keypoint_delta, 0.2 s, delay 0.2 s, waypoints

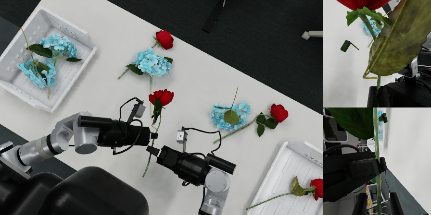R -34 1012 50, -85 31 42, 29 95 -12, 35. L -31 1013 100, 84 54 0, 53 -83 -17, 4. Camera 1244, 0 98 20, 100 0 0

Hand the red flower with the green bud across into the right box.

R495503504510535494489468503 L500500500497503501502496500
